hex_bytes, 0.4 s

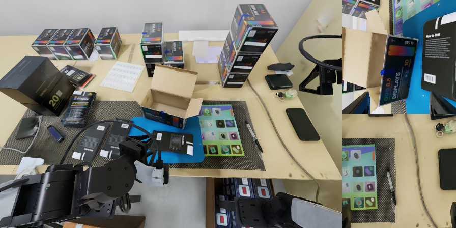R 360 260 223, 2 89 45, 100 0 -3, 98. L -70 399 129, 49 52 70, -2 81 -59, 58. Camera 563, -3 86 51, 100 3 0

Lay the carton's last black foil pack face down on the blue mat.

done
